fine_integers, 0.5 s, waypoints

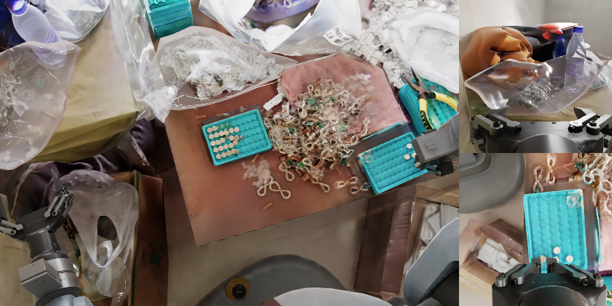R 143 -470 34, 0 1 -100, 96 -27 0, 9. L 536 212 153, 95 -14 -28, -15 -99 -1, 103. Camera 168 -2 1117, 20 -13 -97, -56 -83 0
14312,-47030,3406,-25010,-18902,-103,921,53557,21176,15338,24458,-1972,18310,10320

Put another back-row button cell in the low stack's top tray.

14450,-47292,3405,-25058,-18955,-59,0,53557,21176,15338,24458,-1972,18310,10320
